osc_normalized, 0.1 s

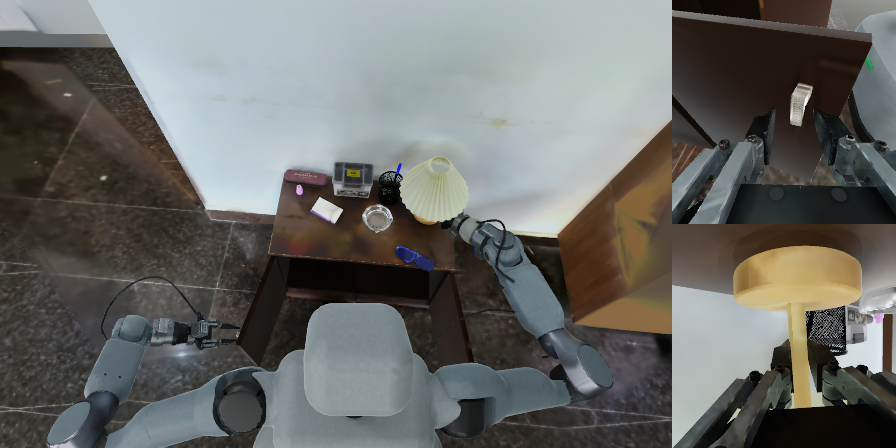R 627 -258 68, 75 59 -31, -63 77 -6, 15. L 226 348 -77, 11 -89 -44, -99 -11 -2, 36. Camera -95 28 1207, 49 1 -87, 1 -100 -1

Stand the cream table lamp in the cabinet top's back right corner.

[-0.007, 0.006, -0.021, 0.000, 0.000, 0.000, 1.00, 0.000, 0.000, 0.000, 0.000, 0.000, 0.000, 0.28]
